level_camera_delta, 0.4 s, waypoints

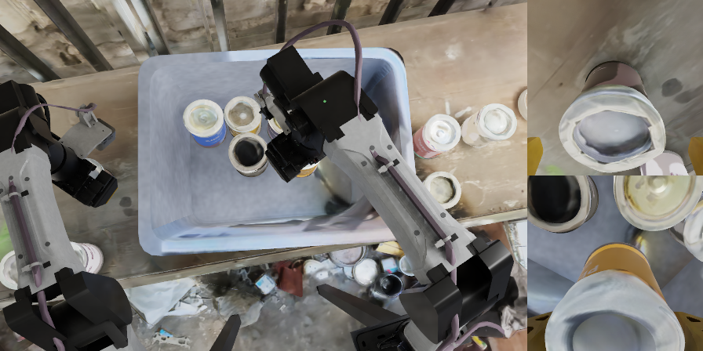R 67 719 178, -3 100 3, 80 0 61, 67. L -331 790 150, 0 100 -2, 84 0 -55, 94. Camera 885, 0 98 19, 100 0 0

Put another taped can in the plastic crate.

R500555505500500500495 L499525499500500500501
